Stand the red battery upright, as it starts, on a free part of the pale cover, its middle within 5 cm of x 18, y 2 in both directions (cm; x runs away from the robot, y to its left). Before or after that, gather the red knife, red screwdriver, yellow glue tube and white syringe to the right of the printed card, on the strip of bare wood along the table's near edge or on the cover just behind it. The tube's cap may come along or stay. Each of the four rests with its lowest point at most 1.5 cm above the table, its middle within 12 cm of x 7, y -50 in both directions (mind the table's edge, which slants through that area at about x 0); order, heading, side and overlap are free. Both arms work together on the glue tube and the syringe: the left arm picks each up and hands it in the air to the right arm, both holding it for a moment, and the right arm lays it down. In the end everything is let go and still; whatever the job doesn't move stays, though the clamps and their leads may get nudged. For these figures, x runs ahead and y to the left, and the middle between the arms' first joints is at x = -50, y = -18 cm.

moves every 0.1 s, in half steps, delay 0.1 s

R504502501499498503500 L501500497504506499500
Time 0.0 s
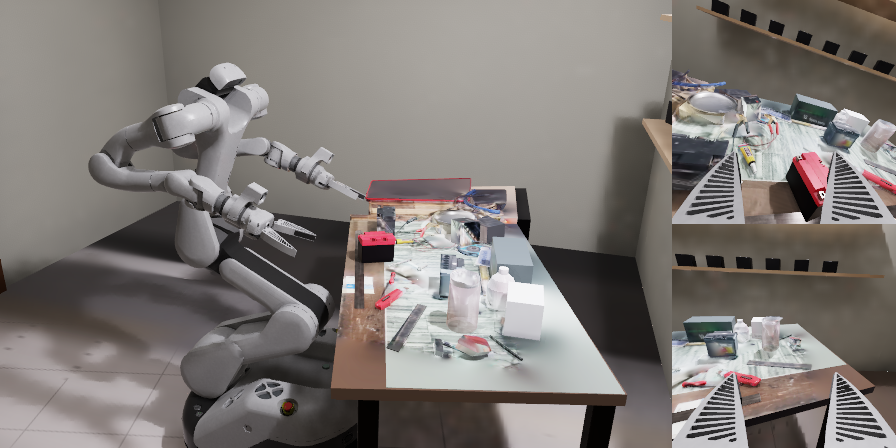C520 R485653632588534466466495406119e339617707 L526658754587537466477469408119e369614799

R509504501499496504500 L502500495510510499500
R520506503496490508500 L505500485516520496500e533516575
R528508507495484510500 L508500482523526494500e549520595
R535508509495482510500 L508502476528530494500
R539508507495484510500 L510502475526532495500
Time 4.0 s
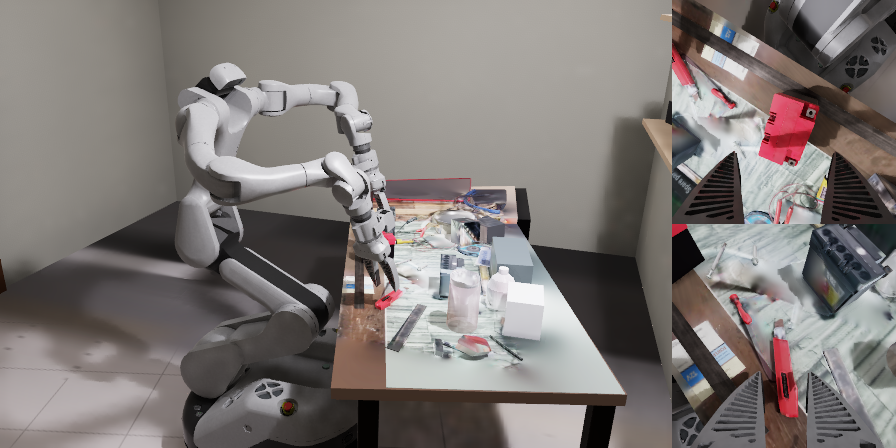C520 R541690645531593522573492432058e438611611 L542673727525596491455520587119e509570815

R517500500496484512500 L512498487514520493500
R515498501496486508500 L513496489514518493500
R513500502496486506500 L507504495518518496500e514460450
R509504501496488508500 L507498491515520495500
R509498501499492504500 L507494489509514495500
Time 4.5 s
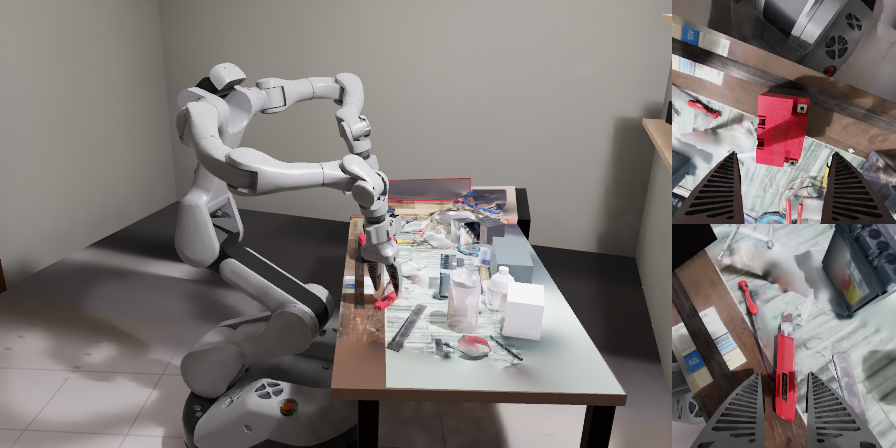C520 R542694646516596522583499444058e448607615 L543675727528596502472506596119e514561803

R509500501 L503502497508510497500e504468469
R504508499e506486498 L502506499510512499500e504464463
R499508498e505484496 L507496491505510496500
R509492495 L504496492
R505494496 L501498496e499488492
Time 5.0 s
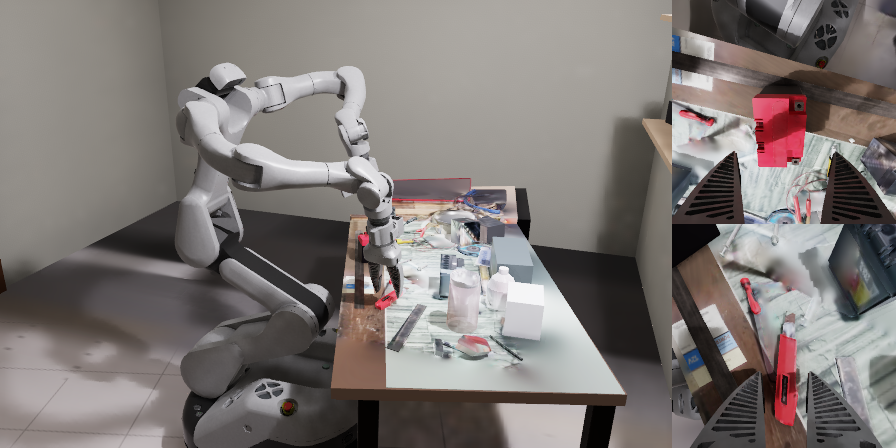C520 R542695646514596522584500446058e450604616 L543676727530595506480500598119e515556796

L501498496e499488492
L502494495
hold
hold
hold
hold
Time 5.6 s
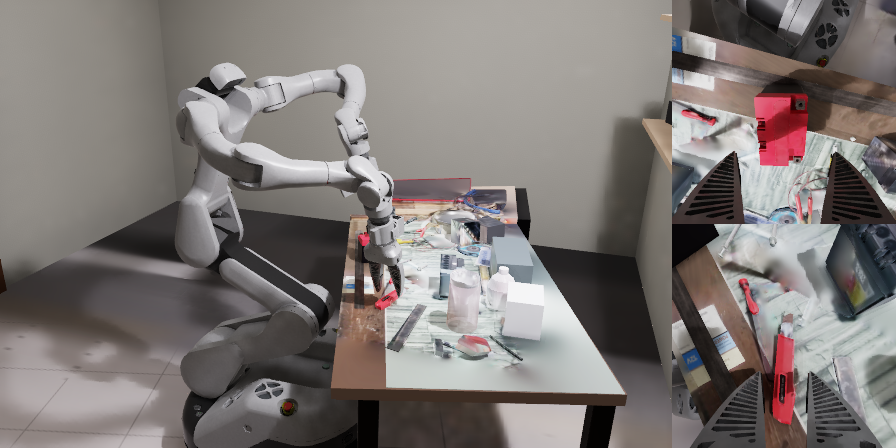C520 R543695646515596522584500446058e451604616 L543676726531595506480500598119e515555795

hold
hold
R503506501498502501500
R503512501
R501518502501506502500
R498520501501506502500
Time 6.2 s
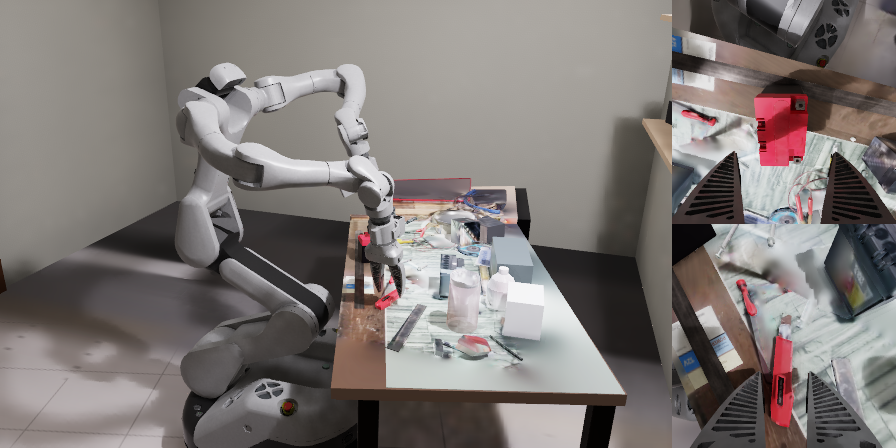C520 R544696646515597521584499445058e451604617 L543676726531595506481500598119e515554795

R496514501
R499510503500504500500
R501512502
R499512503501504502500
R499510503
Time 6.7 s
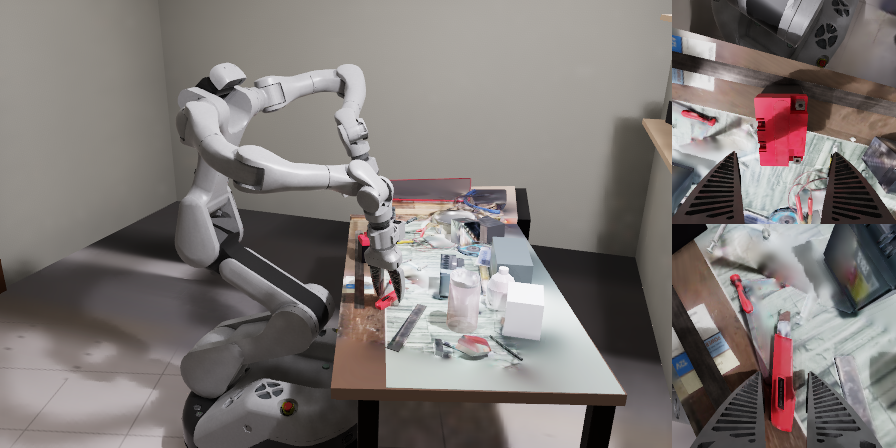C520 R543699646515597521582499443058e451606617 L543676726531595506481500598119e515554795

R501510502
R501508502500502500460
R501504502500502500460
R499502503500500500463
R499500503500500500472
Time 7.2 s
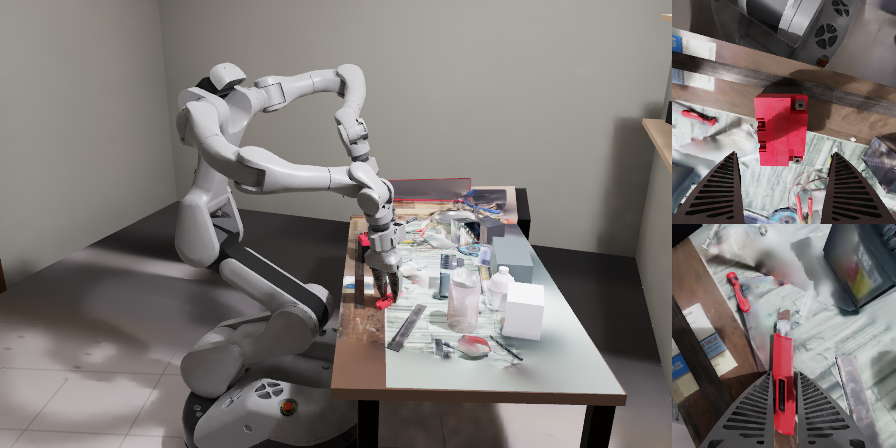C520 R544700646515597520582499442029e451607618 L543676726531595506481500598119e515554795

R498502501500502500472
R497502499500502500472
hold
hold
hold
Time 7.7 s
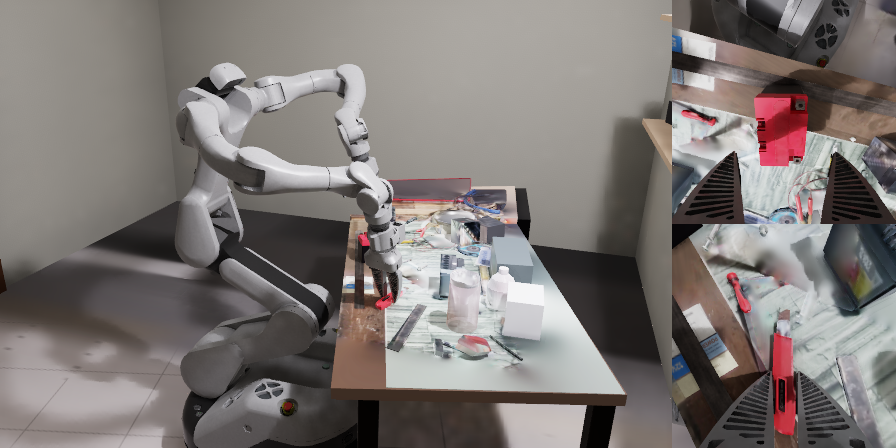C520 R543700646516597520581499442029e451607618 L543676726531595506481500598119e515554795

hold
R500492500 L500502500
R500484500 L498504501
R492464490500496500490 L497506499e498476482
R488448479502494499490 L497508497e497470473
R479452459499488498490 L507498491
R472462446499482498490 L504504494
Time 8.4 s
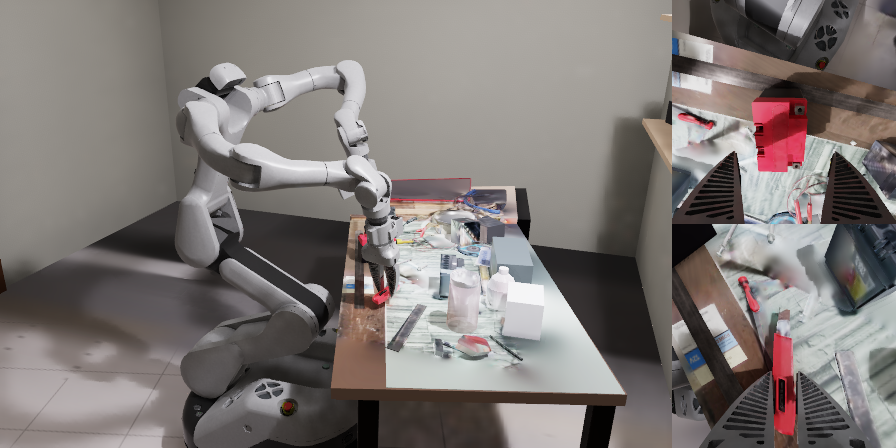C520 R540694644514597522583501444029e449604615 L543678726530595506480500598119e515551792

R466472442499480498490 L499508496e498478475
R465480438499478498490 L497512497e496472470
R461486439499478498490 L506500492
R463490437499480498490 L502504495
R461494438498480501490e467474478 L499508496
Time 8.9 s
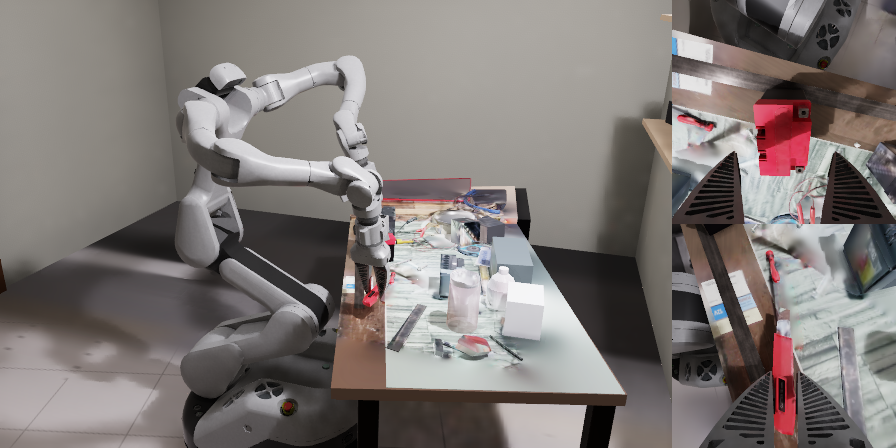C520 R531689631510596524592500461029e439599607 L543680725531595506480500598119e514547787

R461496438498478501490e472474480 L497512497e497484473
R470488441501478496490 L497512499e496480472
R465500438499480498490 L506502494
R461514444498480501490 L503506497
R467518455500480500490 L500510500
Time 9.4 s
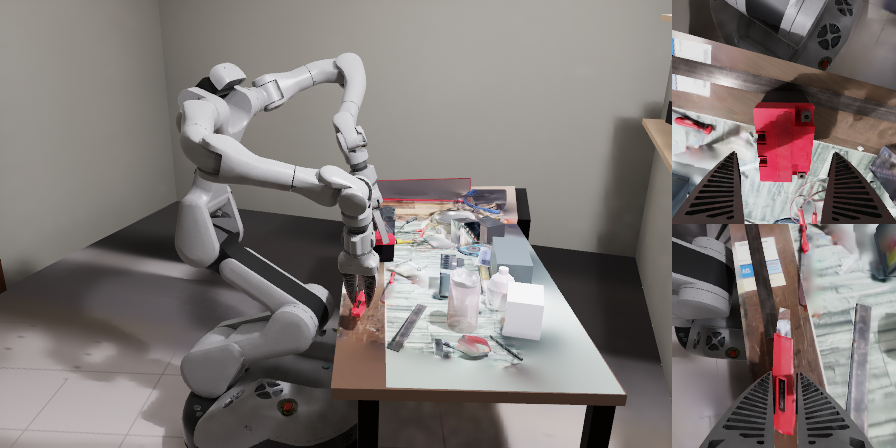C520 R522689618506596526597500477029e433596604 L542682725531595506480500598119e514545783

R476516475500486500490 L498510501
R480520480500490500490e499488498 L498510501e498492484
R482522481501490502490e504486499 L500510500e498490482
R504498482499492496490 L503500497
R505502490 L501504497
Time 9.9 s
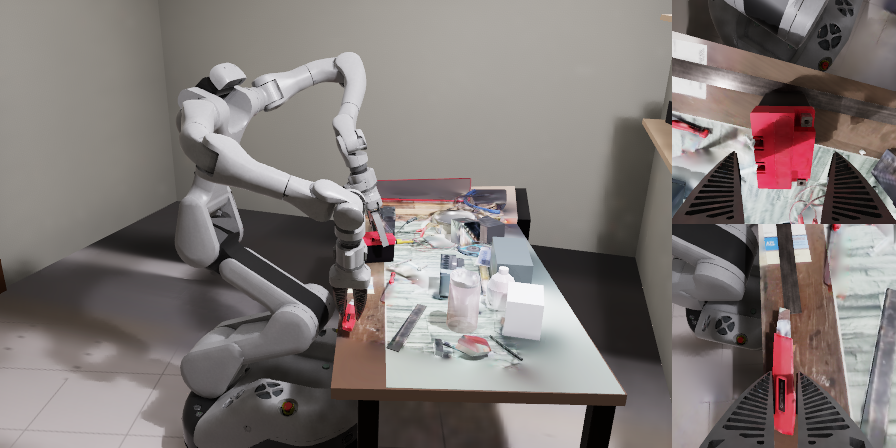C520 R515695610502596526599501489029e431596603 L542684725530595506480500598119e514545781

R497512491 L500508500
R495514491 L498508501
R494516494e506490500 L498508501
R496514495e508486499 L500508500
R513498495 L500510500
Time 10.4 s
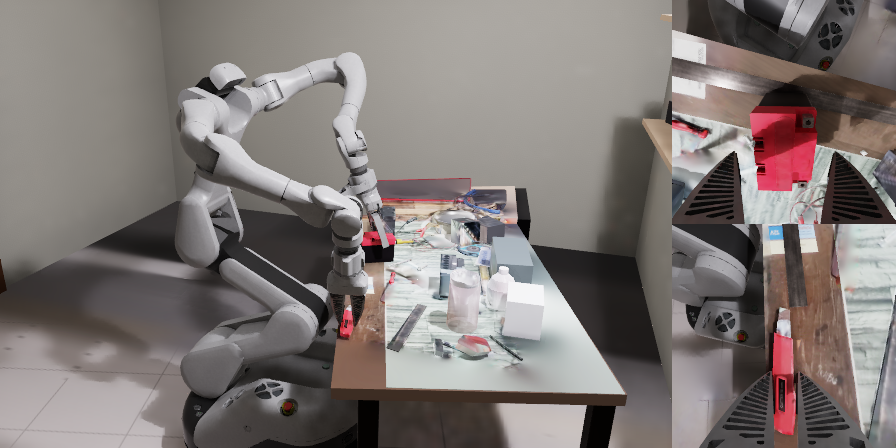C520 R513699609502596526599501490029e431595603 L542685725530595506480500598119e514545780

R510498499 L499506498
R502504499 L499508498e500498489
R500508500 L499510498e500500489
R500508500 L502504499
R498504501501500502516e506488500 L500502500500500500460
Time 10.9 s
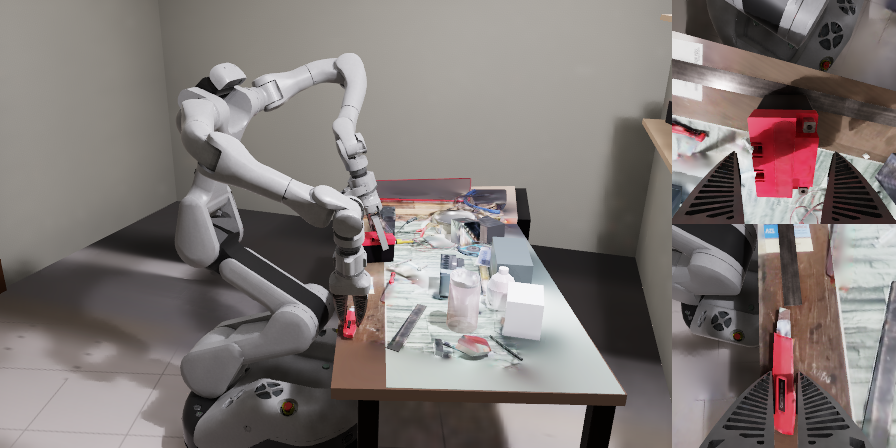C520 R515699608503597526599499490029e432594603 L542687725531595506480500598119e514546779

R498502501500500500516e506488500 L500502500501500502460
R506494498497498499515 L498502501501500502460
R504494499 L498502501500500500460
R501498497 L497502499500500500460
R502496499 L497502499500500500460
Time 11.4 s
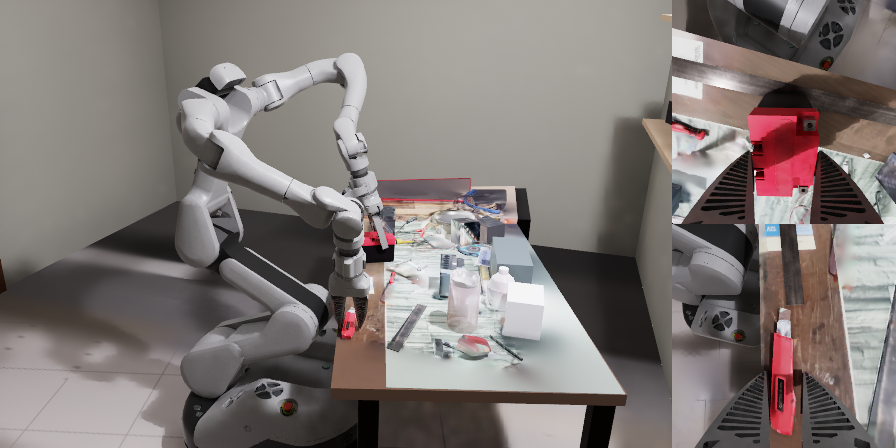C520 R514700608503597526600500490043e433593603 L543687725530595506480500598083e514546779

hold
hold
hold
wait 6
R500492500 L498496501
R500484500 L497488499
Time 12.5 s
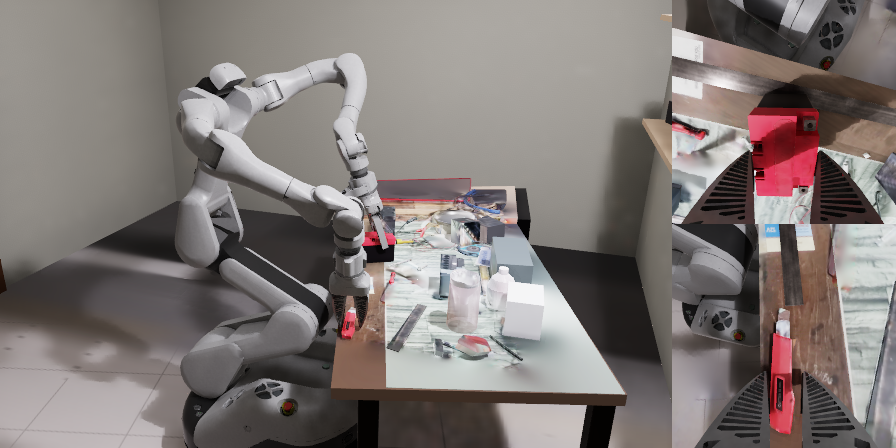C520 R514699608503597526600500490043e433593603 L543687725530595506480500598083e514545779

R505464507 L500472500
R507450514 L506456498
R518448532 L523450492
R526454548 L533452492
R532464561502502499500e518468502 L547460494
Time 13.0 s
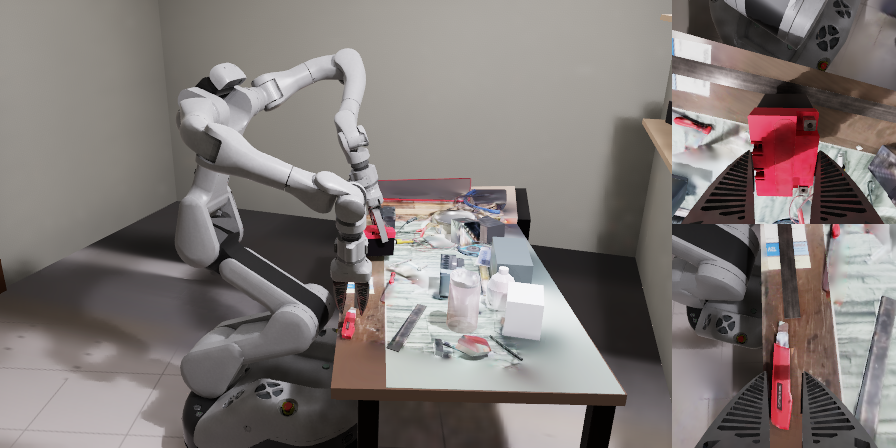C520 R516691612502597525600500490043e433589602 L543681725529595507480499598083e513542781

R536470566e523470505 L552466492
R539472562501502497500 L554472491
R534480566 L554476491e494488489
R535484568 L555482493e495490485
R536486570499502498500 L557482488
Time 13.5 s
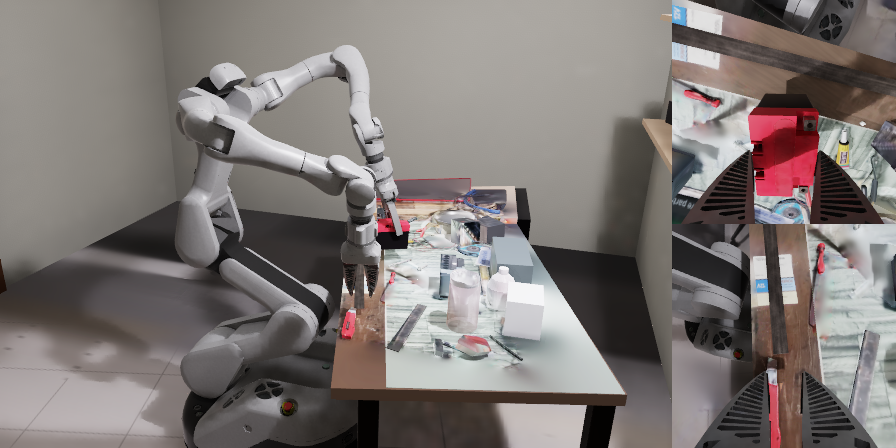C520 R523686627502597526599501488043e438584604 L555675724529595507480499598083e511539781

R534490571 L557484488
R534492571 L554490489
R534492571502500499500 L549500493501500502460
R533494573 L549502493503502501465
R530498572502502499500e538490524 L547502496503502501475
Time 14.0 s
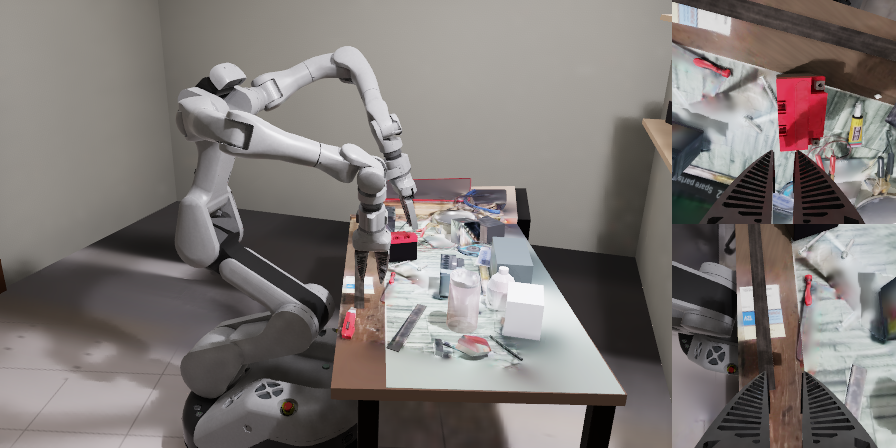C520 R530684642503597525599500487043e446583608 L568672721530595506479501598026e512540778

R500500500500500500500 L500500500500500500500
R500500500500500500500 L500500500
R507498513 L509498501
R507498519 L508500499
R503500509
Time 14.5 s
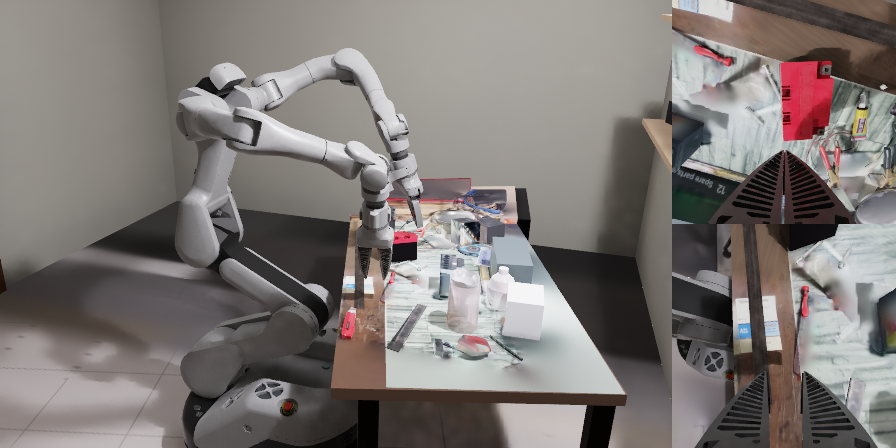C520 R532684648503597525599500486043e449581610 L573672721530595506479501598000e512542776

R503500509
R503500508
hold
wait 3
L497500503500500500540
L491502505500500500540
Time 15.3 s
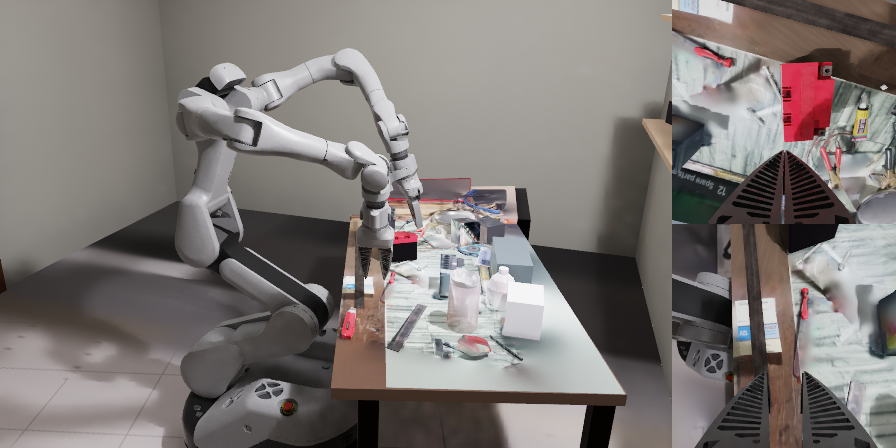C520 R533684649504597526599500486043e450582610 L573672720530595506480500598006e513542776

L483504512500498500540
L480506516500498500540
L476508515500498500540
L476506515499498498540
L486502509499498498540
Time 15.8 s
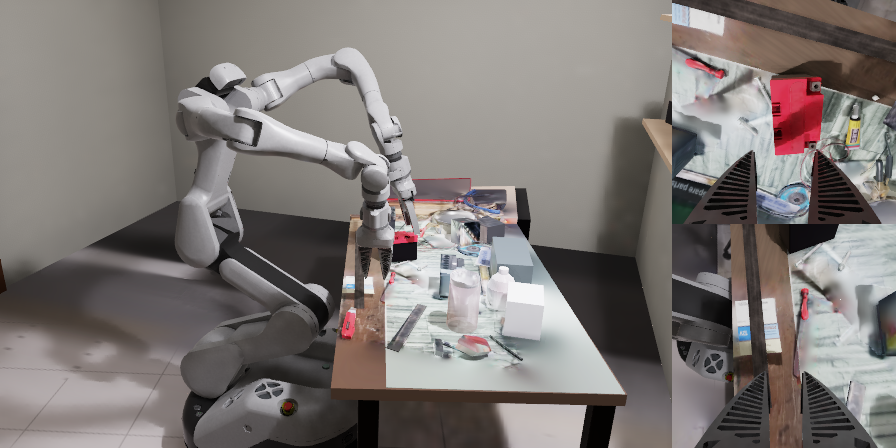C520 R533684649504596526599500486043e450582610 L568674723529595507479499598076e512541778

L489502506500498500531e496490499
L488502508500498500515e495490498
L487502505497498499505
L489502504
L491502505
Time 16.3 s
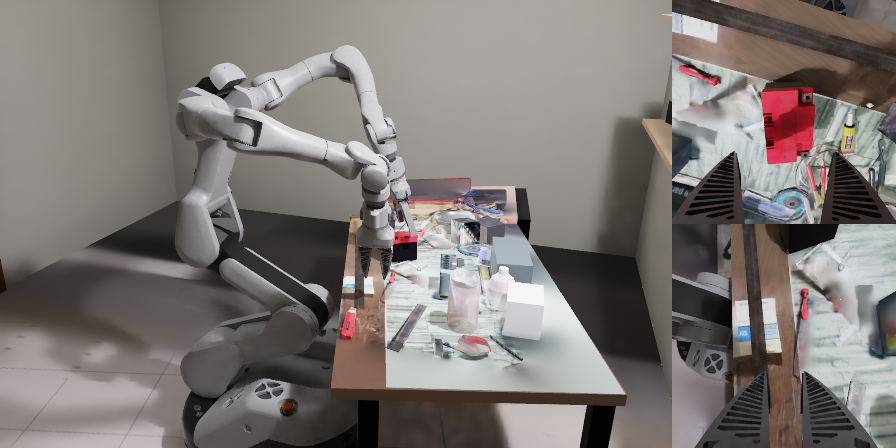C520 R533684649504596526599500486043e450582610 L564675725530595507479500598119e512540779

L493500505500496500500
L497500503
L493502505
L489502506
L491502505
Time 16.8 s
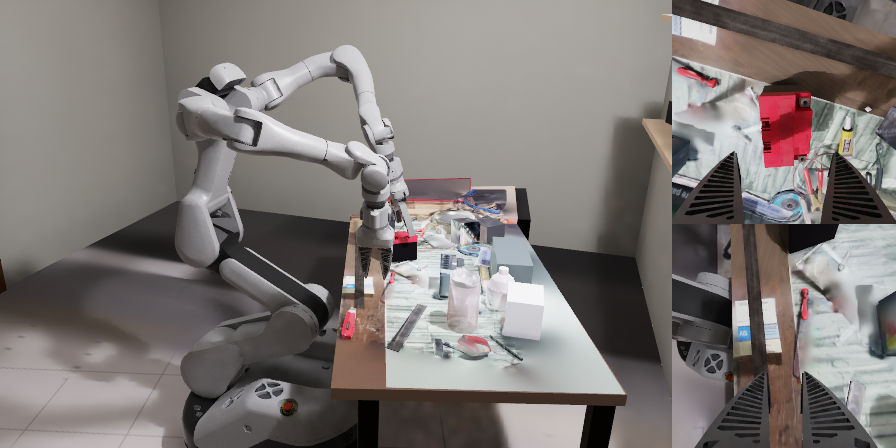C520 R533684649504596526599500486043e450582610 L562676726530595507478500597119e511539780

L497500503
hold
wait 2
L499508503
L498516501
L497528499
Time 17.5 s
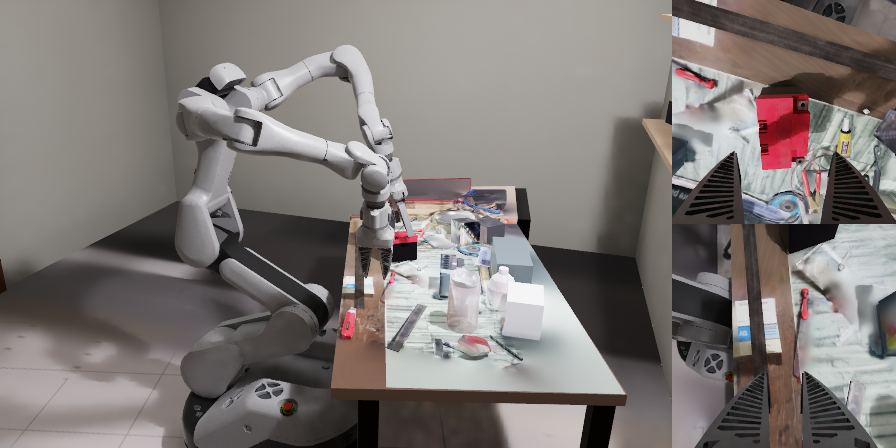C520 R533684649504596526599500486043e450582610 L562677726530595507477500597119e512540780

L497534499
L499526498500498500500
L501522497
L501520497
L499518496
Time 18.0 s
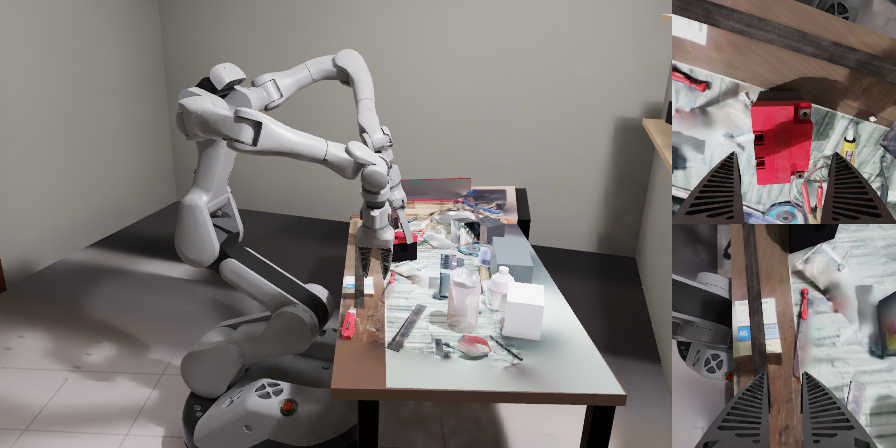C520 R533684649504596526599500486043e450582610 L561683727529595508475500597119e513543778

L501514497
L504512499
L504512499
L503510497
L501510497
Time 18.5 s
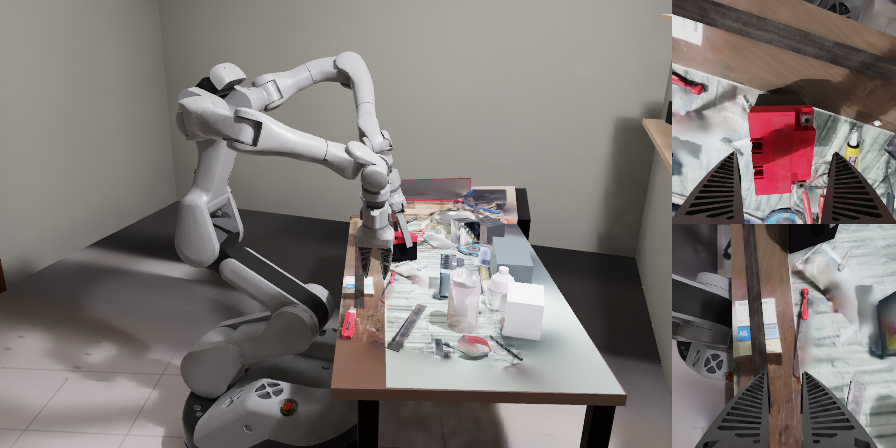C520 R533684649504596526599500486043e450582610 L561686727529595508475500597119e514545777

L504510499
L504508499
L503504497499502498460
L501502497499502498460
L501502497500502500460
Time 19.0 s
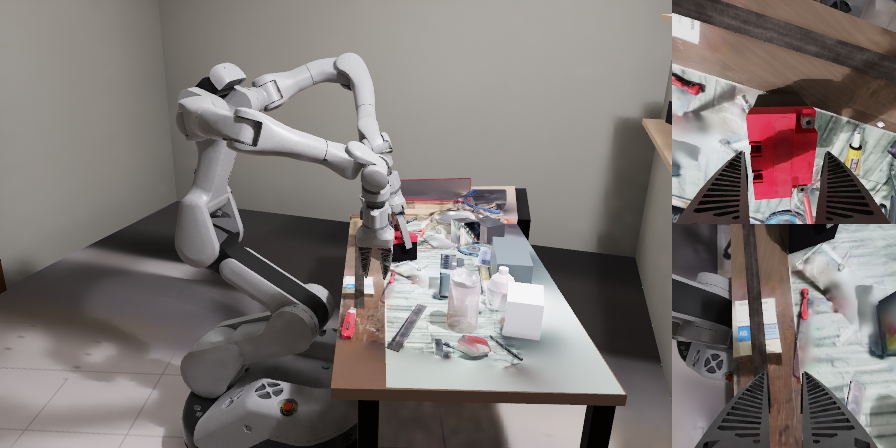C520 R533684649504596526599500486043e450582610 L561687726529595507475500597092e514546777

L500502500502500499460
L500502500502500499460
L500500500500500500460
hold
hold
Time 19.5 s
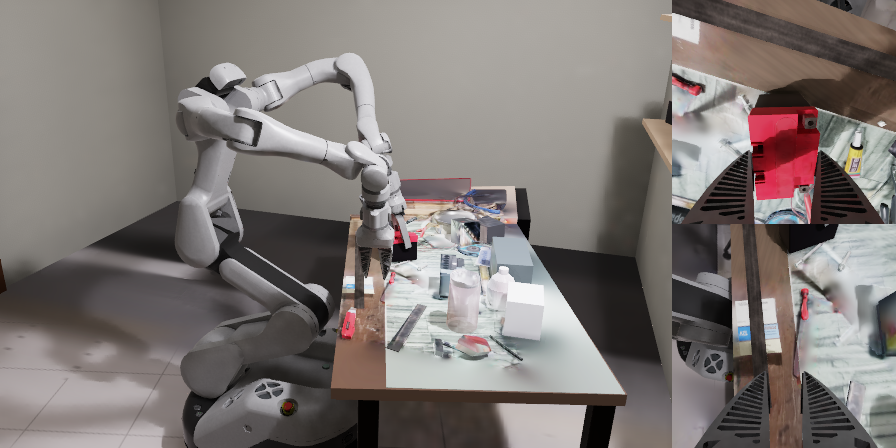C520 R533684649504596526599500486043e450582610 L561687726530595508476500597084e514546777

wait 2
R502500506 L500494500
R504500511 L500486500
R510500522 L503466497
R513500531500502500500 L513448493
R515502537 L531444478
R516502539 L545450471
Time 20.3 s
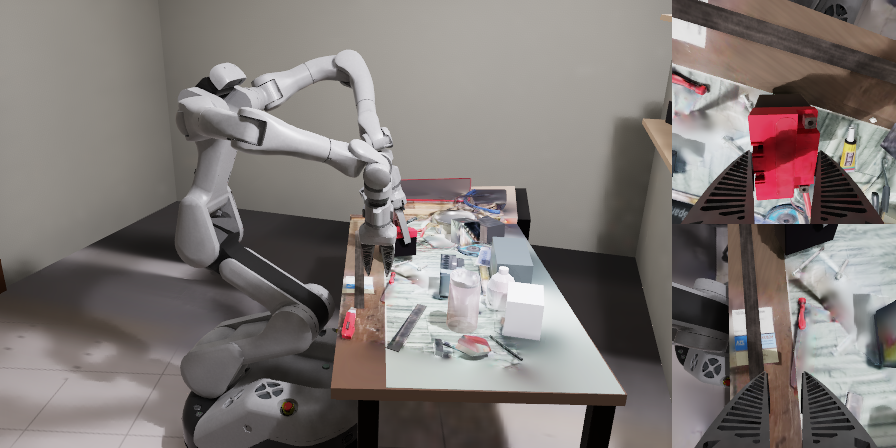C520 R535684655504596527599500486043e453582612 L561682726529595508476499597084e513543777

R517502541498502501500 L555462470
R519502540 L558472473
R517504541500502500500 L559484481
R517506541 L560490485
R516506539 L562494489
